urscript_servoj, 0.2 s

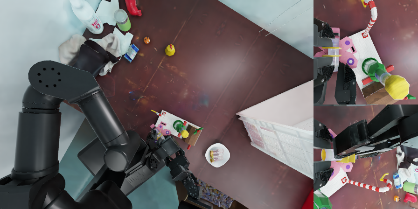R joints -20 -40 39 -140 -12 58 50, 294 36 101, 0 77 -64, 100 0 1, 22. L joints -91 46 -105 -147 149 -14 86, 288 73 131, 26 0 -96, 0 -100 0, 18. Camera 406 224 778, -4 -4 -100, 77 -63 0
servoj([-0.3462, -0.6931, 0.6846, -2.4462, -0.2101, 1.0118, 0.8697]) # right
rq_move(187) # right
servoj([-1.5929, 0.8018, -1.8240, -2.5663, 2.6067, -0.2476, 1.5070]) # left
rq_move(198) # left

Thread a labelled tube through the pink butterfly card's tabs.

servoj([-0.3613, -0.6744, 0.7040, -2.4420, -0.2019, 1.0278, 0.8640]) # right
rq_move(222) # right
rq_move(214) # left
